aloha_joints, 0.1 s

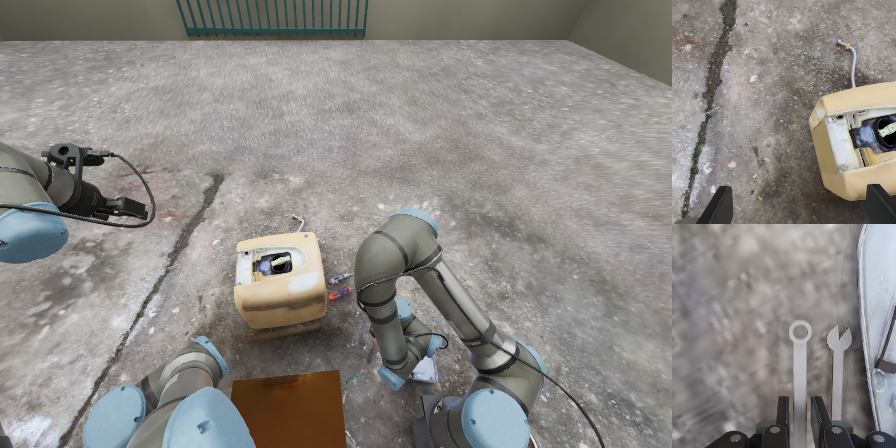R joints -45 -152 -144 26 92 66, 307 -262 48, 0 0 -100, -36 -93 0, 18. L joints -45 -54 -111 -86 71 40, 375 447 706, 46 -2 -89, 2 -100 4, 87. Camera -57 -34 1191, 66 -2 -75, 0 -100 3
[-0.790, -0.947, -1.936, -1.496, 1.246, 0.698, 1.00, -0.789, -2.650, -2.510, 0.452, 1.598, 1.149, 0.21]

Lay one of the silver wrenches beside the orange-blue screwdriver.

[-0.790, -0.947, -1.936, -1.496, 1.246, 0.698, 1.00, -0.788, -2.608, -2.528, 0.428, 1.598, 1.149, 0.00]
